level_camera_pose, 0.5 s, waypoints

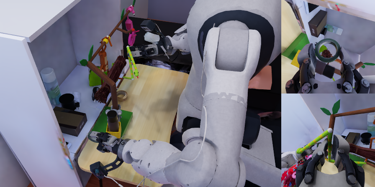R -47 584 842, -93 -2 -37, -34 44 83, 9. L -172 782 578, -78 32 54, -39 -92 0, 57. Camera 957, 0 69 73, 100 0 0
R488646460407498463466544583009 L457696394422532554461408500057

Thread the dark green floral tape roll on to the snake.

R485638460406488467467564569000 L460679393412508547488401494016
